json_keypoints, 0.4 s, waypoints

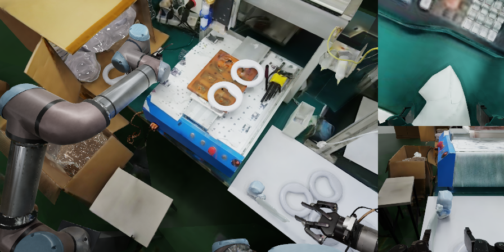R 351 -461 133, 26 74 -62, 94 -34 -1, 49. L 799 312 14, -1 10 -99, -100 -9 0, 87. Camera 186 -100 994, 39 11 -91, 28 -96 0
{"right": {"points": [319.4, -550.5, 206.6, 318.2, -449.7, 132.7, 383.6, -473.1, 132.4]}, "left": {"points": [800.8, 299.2, 133.2, 745.7, 306.8, 14.1, 852.5, 316.5, 13.6]}}

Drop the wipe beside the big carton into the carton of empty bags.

{"right": {"points": [318.8, -549.8, 205.0, 318.4, -448.6, 131.9, 383.5, -472.2, 131.6]}, "left": {"points": [800.5, 299.1, 133.0, 775.1, 309.3, 13.7, 822.7, 313.5, 13.5]}}
